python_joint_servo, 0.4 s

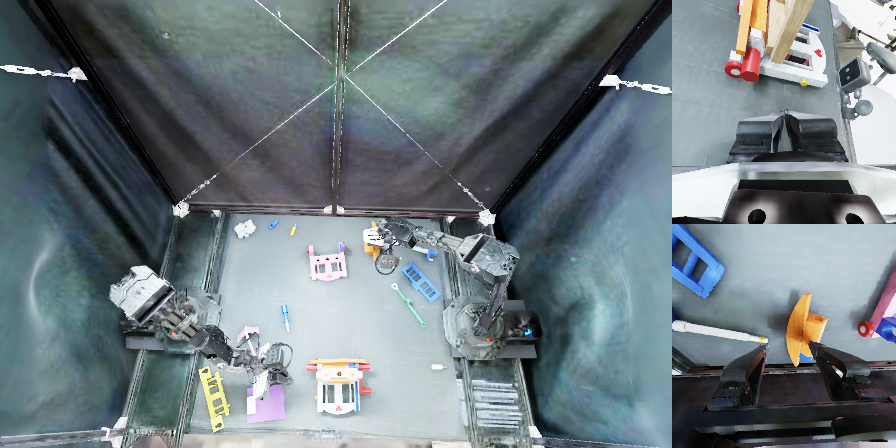R joints -41 15 19 -10 47 -125, 296 -173 47, 20 1 -98, -2 100 1, 60. L joints -36 4 57 -39 -29 -4, -175 120 53, -21 -77 -60, -94 -2 35, 0. Camera -262 9 1215, 47 -1 -88, 2 -100 2
right.servo_j([-0.714, 0.260, 0.338, -0.172, 0.827, -2.181])
right.gripper.move(0.060)
left.servo_j([-0.622, 0.078, 0.996, -0.672, -0.500, -0.067])
left.gripper.move(0.000)

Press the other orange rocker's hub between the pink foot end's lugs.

right.servo_j([-0.686, 0.319, 0.276, -0.173, 0.840, -2.152])
right.gripper.move(0.061)
